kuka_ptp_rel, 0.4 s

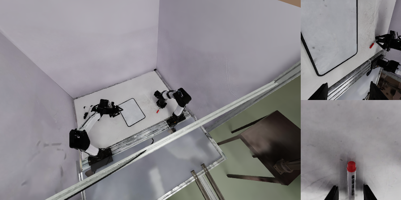R joints 18 89 40 -41 -1 78, 210 -329 13, -1 2 -100, -87 -48 0, 36. L joints -35 95 71 -38 36 -45, 267 96 171, -1 -70 -72, 2 -72 70, 59. Camera -273 36 1136, 47 -23 -85, -43 -90 0

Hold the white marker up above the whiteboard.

R: PTP_REL {A1 -0.40, A2 -1.03, A3 1.11, A4 -0.98, A5 -0.02, A6 0.33}
R: GRIP(0.0)
L: PTP_REL {A1 0.00, A2 0.00, A3 0.00, A4 0.00, A5 -0.14, A6 0.00}
L: GRIP(59.8)
